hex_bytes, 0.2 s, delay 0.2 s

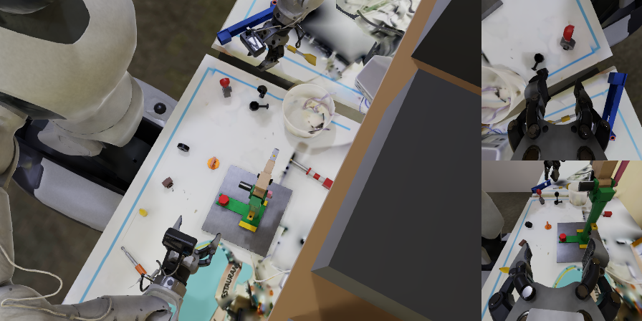R -95 1045 152, 38 26 89, 91 4 -41, 99. L 48 1090 625, -44 83 -35, -59 3 81, 47. Camera 1199, 0 96 29, 100 0 0

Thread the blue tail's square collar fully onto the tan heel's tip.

8008008008008008002B17D18FD8167EA7E68229CB
